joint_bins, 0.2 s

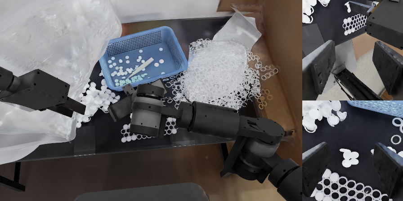R joints 157 -114 16 60 41 -86 -130, 446 17 59, 35 16 -92, 44 -90 1, 48. L joints -134 -81 121 -106 -70 106 -52, 383 160 189, -9 -62 -78, -19 -76 62, 42. Camera 66 -6 868, 43 -4 -90, -10 -100 0

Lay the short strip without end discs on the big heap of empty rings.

129 128 129 123 134 130 116 143 128 128 128 128 128 128 129 120
